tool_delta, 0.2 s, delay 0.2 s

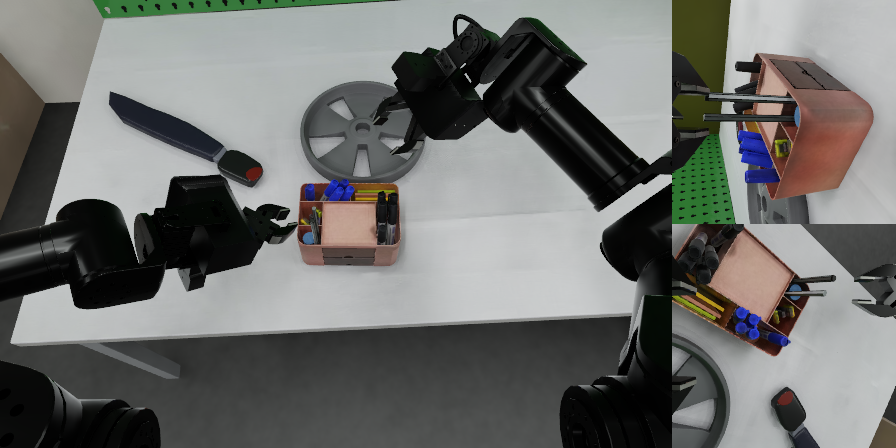R 65 637 499, -62 77 -16, -44 -17 88, 59. L -113 663 347, 74 52 43, -50 -1 87, 24. Camera 857, -4 89 46, 100 4 0

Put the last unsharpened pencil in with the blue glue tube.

R500500500500500500501 L502505497499500499501
